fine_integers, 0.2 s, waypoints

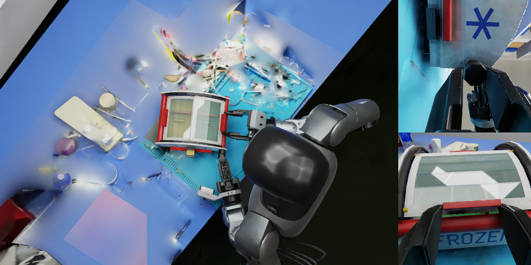R 192 -81 76, 89 41 -17, 41 -91 -4, 50. L 151 5 57, 71 -70 1, -1 1 100, 20. Camera 130 154 1206, 10 -15 -98, -84 -55 0
19183,-8053,7590,-21486,-4241,-17992,4996,15114,535,5700,14693,6171,6200,1969

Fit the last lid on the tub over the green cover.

19082,-7923,7606,-21433,-4327,-17962,652,15189,535,5722,14675,6163,6199,4238
